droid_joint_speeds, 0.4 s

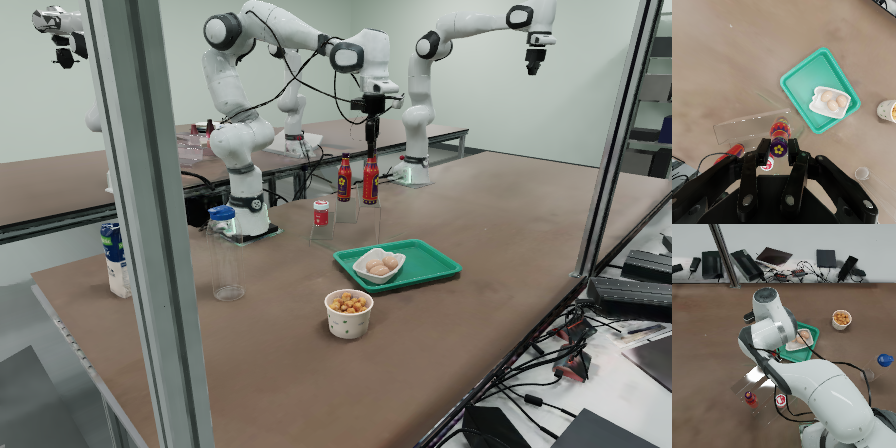R joints 12 -22 20 -132 7 111 -4, 367 248 323, 1 0 -100, 54 -84 0, 28. Camera 1285 -834 614, -66 66 -36, 71 71 1

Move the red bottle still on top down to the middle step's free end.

[0.01, -0.22, -0.07, -0.02, 0.03, -0.19, -0.05, 1.00]
